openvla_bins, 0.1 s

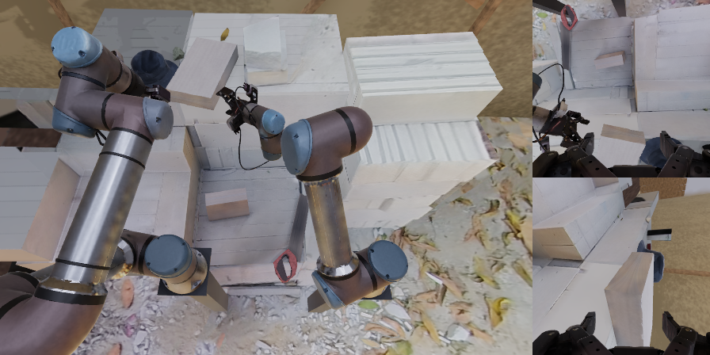R -175 -305 1154, -67 -40 63, -30 -63 -72, 87. L -335 -216 832, 6 7 100, -100 -1 6, 88. Camera 1537, 2 -49 -87

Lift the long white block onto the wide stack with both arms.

127 128 130 133 123 131 255 125 127 132 126 133 127 255
